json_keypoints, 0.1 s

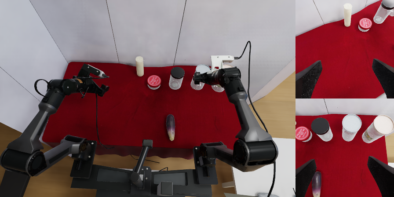R 311 -292 311, 56 2 -83, 5 -100 1, 98. L 263 230 300, 59 -29 -75, -45 -90 0, 100. Camera -195 -33 976, 50 3 -87, 5 -100 0
{"right": {"points": [243.2, -294.6, 410.3, 307.6, -233.1, 310.6, 314.0, -350.9, 311.8]}, "left": {"points": [191.8, 264.7, 389.9, 236.2, 176.3, 299.4, 289.4, 283.4, 299.9]}}

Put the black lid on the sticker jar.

{"right": {"points": [191.0, -310.9, 419.6, 264.6, -246.4, 327.9, 272.0, -365.6, 327.9]}, "left": {"points": [191.8, 264.6, 389.9, 236.0, 176.1, 299.3, 289.5, 283.3, 299.9]}}
